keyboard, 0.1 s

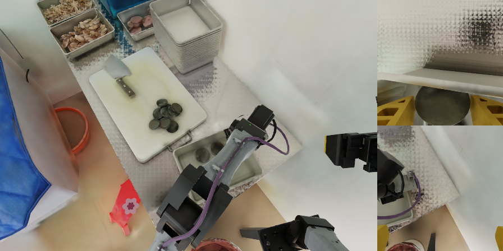R 336 392 163, -1 76 65, 100 -5 7, 93. L 165 713 285, 3 94 34, 35 31 -88, 45. Camera 750, 0 90 44, 100 0 0

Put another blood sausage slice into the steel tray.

L> f2 x5
